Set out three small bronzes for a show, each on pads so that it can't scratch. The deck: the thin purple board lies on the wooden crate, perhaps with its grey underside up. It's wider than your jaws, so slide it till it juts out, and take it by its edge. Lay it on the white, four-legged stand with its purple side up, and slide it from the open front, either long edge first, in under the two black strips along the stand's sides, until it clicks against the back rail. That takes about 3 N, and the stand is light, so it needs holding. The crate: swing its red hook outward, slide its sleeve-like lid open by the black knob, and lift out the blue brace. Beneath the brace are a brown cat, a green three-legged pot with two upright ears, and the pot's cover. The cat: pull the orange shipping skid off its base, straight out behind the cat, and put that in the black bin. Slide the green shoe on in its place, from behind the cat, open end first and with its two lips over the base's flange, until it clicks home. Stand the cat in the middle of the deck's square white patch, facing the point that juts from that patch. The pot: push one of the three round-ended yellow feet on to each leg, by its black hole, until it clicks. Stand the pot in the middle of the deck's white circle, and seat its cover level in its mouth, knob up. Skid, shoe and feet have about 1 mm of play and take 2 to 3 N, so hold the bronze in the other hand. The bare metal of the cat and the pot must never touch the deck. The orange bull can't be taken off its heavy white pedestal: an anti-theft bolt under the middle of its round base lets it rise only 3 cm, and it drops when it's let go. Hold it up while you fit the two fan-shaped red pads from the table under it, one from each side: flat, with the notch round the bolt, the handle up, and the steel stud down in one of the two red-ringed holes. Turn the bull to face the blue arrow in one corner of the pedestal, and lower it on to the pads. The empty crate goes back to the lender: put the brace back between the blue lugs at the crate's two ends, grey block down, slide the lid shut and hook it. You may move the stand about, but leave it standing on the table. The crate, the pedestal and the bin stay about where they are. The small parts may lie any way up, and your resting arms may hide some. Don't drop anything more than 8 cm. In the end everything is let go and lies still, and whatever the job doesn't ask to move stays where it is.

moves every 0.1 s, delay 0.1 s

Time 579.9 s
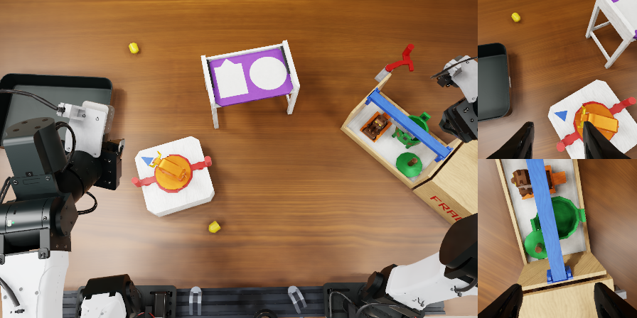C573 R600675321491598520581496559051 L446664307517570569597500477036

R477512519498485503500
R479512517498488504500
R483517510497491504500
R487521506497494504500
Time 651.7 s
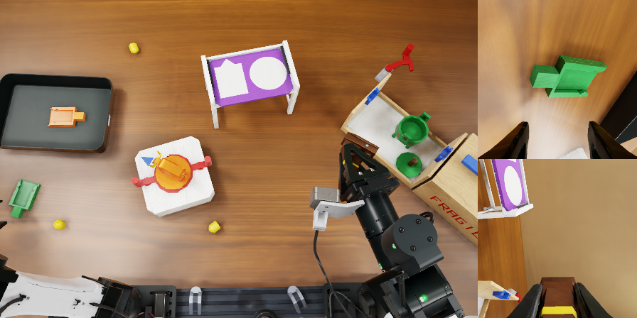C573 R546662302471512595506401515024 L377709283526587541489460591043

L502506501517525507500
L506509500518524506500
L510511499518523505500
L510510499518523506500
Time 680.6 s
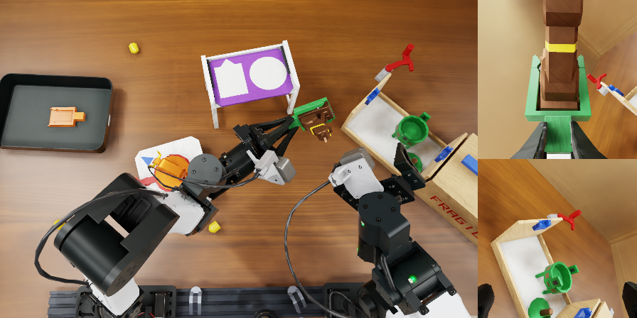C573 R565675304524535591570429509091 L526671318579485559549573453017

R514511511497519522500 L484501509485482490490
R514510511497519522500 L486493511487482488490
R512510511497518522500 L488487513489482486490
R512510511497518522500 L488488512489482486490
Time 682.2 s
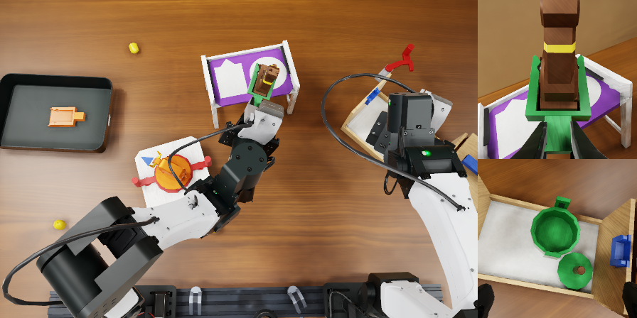C573 R587687317543579543581487443091 L509680333517519597594527479017

R508516511497515518500 L483481513494480482490
R506516510498511514500 L485488512494481485490
R505514509500507510500 L487493511495483487490
R503512506500504506500 L491497510496485489490
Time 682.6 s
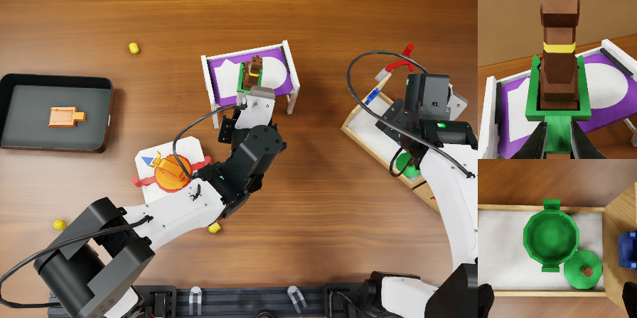C573 R590691320538586534572496431091 L505681336502531595598517493017

R502509506500503504500 L494499509498489492490
R501511506500500503500 L493501509496488493490
R501512506 L491502509494487494490
R500514504500498501500 L492498510496487493490
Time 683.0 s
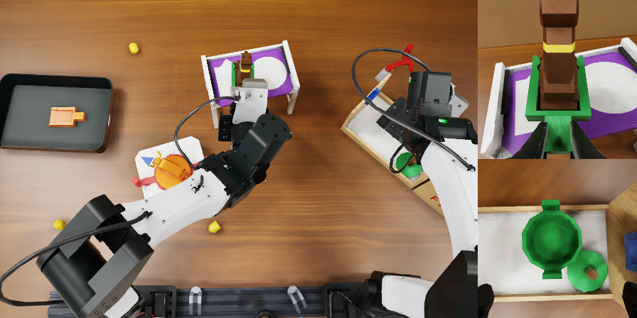C573 R591693322536587534570499428091 L502683338493539592599510503017

R500515501 L493496510498487492490
R500516499497498501500 L493498508497488494490
R500518498497498502500 L492501507496488495490
R501517498497498502500 L493501508497489495490
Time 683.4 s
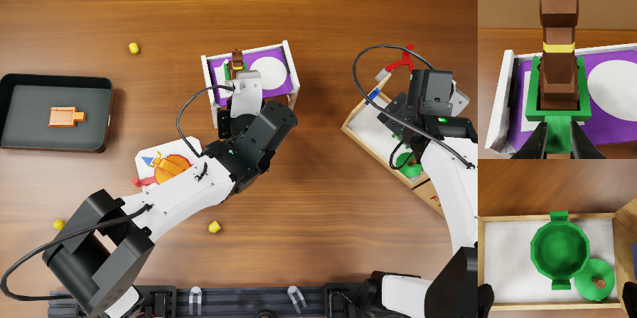C573 R592692324536585537570502428091 L500684339486546588599505513017

R500517496496498502500 L495498507500492496490
R500517494496497501500 L497496505502494498490
R499517494496497501500 L498497503501496500490
R499516494495497501500 L499497503501497501490
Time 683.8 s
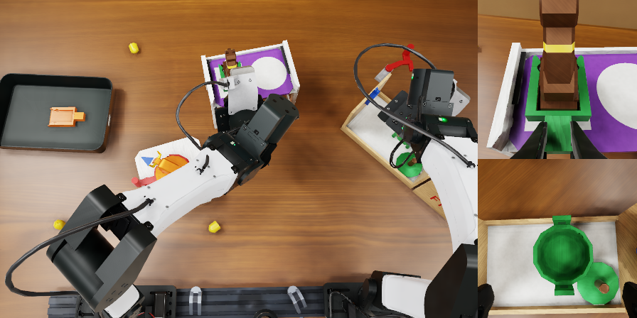C573 R592693325536585538569503428091 L499685340483549585598501519017

R499515494495498501500 L499497504502498502490
R499513495496498501500 L499497504501498502490
R499509496 L498497503501498502490
R500504499 L498496502
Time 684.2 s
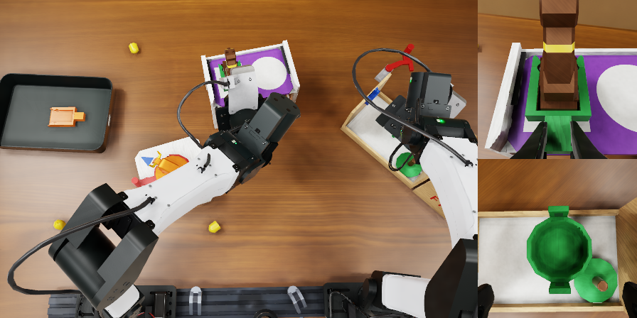C573 R592696324535587535571501429091 L499684341482549585598500520017

L498498501
hold
hold
hold
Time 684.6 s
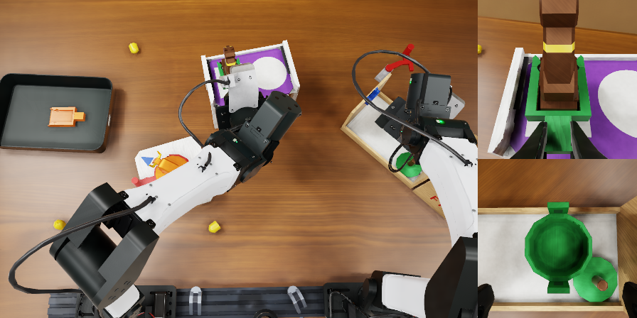C573 R592697324534587535571500430091 L499684341481548585598501521017

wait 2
L498509497499501502490
L496517495497502504490
L496522495497502503490
L495527494497503504490
L495528495497502503490
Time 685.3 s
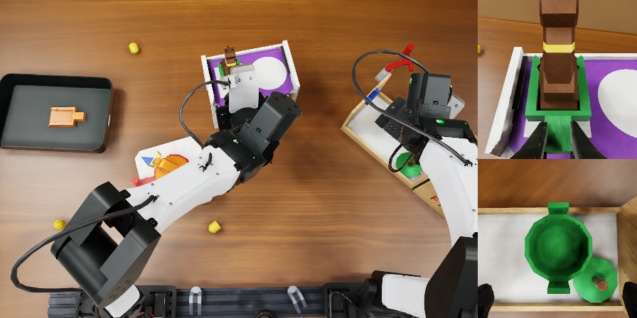C573 R592697324534587535571500430091 L499685342481548586598501521017

L495527494496502503490
L495524494496502503490
L496523494497502502490
L499514497498502500490
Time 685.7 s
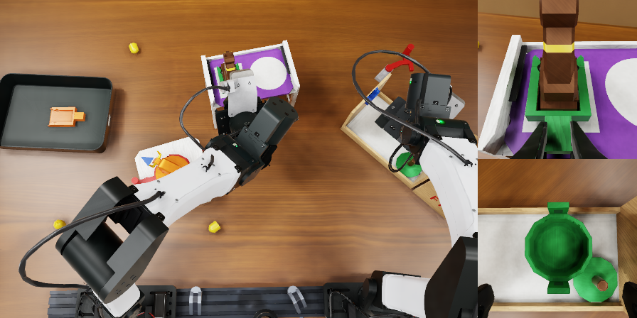C573 R592697324534587535571500430091 L498689342481548586598502521017

L502505499499501499490
L501503499
L502503499
L502503499
L502503499
L502503499
L502503499
L501503499
L501503499
L501503499
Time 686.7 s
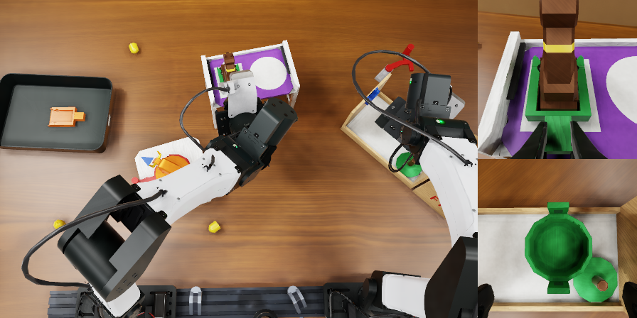C573 R592697324534587535571500430091 L498690342481548586598502521017

L501503499
L500502499
L500502499
L499502499
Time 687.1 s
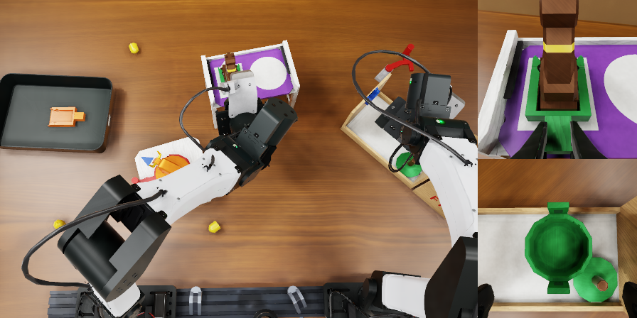C573 R592697324534587535571500430091 L499690342482548586598501520017

L499502499
L499502499
L499502499
L499502499
L499502499
L499502499
L499502499
L499502499
L499502499
L499502499
L499502499
L499501499
L499501499499500501514
L499501499500500501514
L499501499500500500510
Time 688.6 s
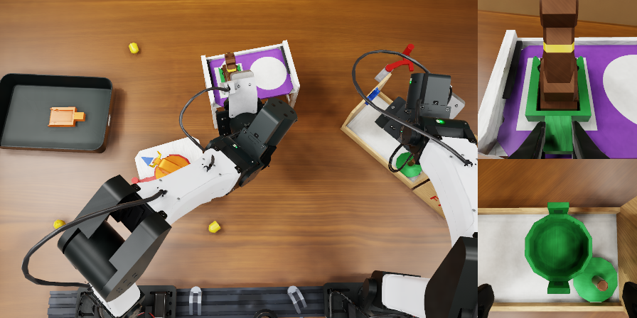C573 R592697324534587535571500430091 L499690342482548586598501520024

hold
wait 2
L503489494502500499500
L506478488504501498500
L507474483504501498500
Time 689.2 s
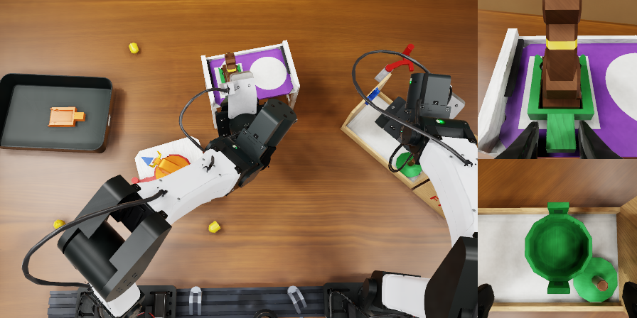C573 R592697324534587535571500430091 L498691341481548586598501521029

L508471480504501498500
L509476480503500498500
L507481483502500498500
L507484487502500497500
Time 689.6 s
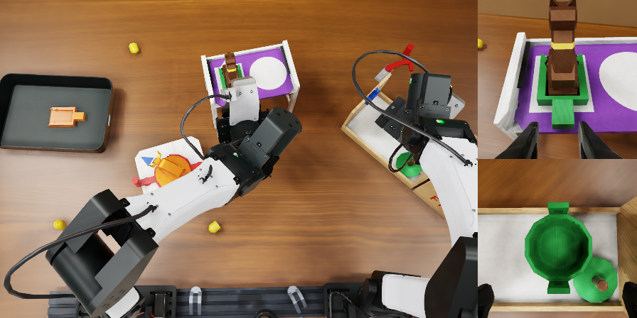C573 R592697324534587535571500430091 L499686336481547586598503520029

L507483489503500497500
L506484492503500497500
L505486491502500497500
L504487490501500498500
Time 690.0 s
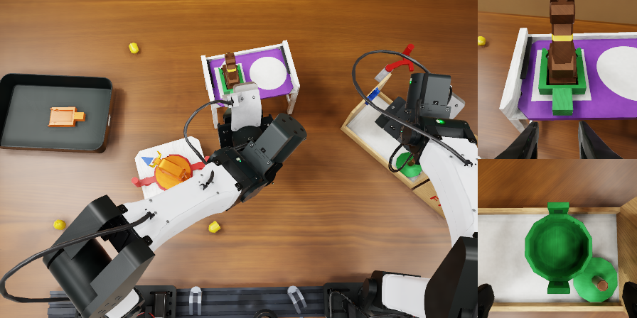C573 R592697324534587535571500430091 L500685333481548586598503520029

L505488489501500498500
L506487492
L506486496502500497500
L505486497503501497500
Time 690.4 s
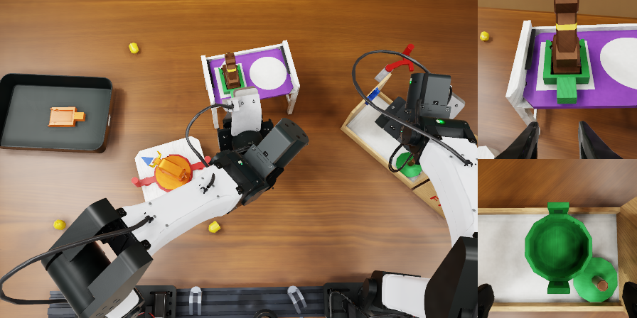C573 R592697324534587535571500430091 L499686330480550584598505521029

L506484498503501497500
L506484499503501497500
L506485499503501497500
L506487499503501497500
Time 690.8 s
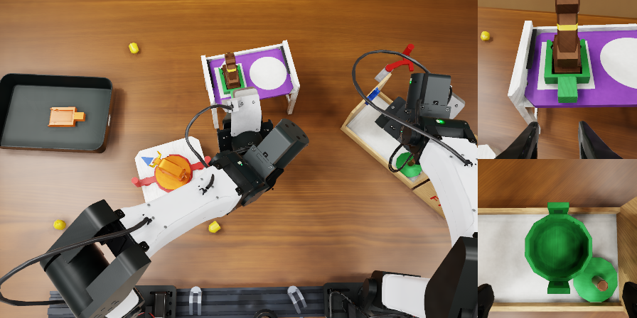C573 R592697324534587535571500430091 L499685330480549585598504521029

L505490500
L503493501
L502495502
L502496502
